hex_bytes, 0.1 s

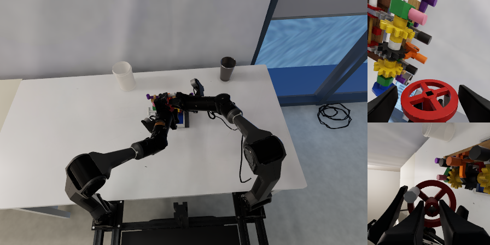R -62 741 511, -87 39 30, 44 89 10, 21. L -80 749 513, 17 24 96, -39 -88 29, 89. Camera 979, -2 87 49, 100 3 0

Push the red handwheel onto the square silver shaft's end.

800800800800800800FFF7FF7F880180A800804229
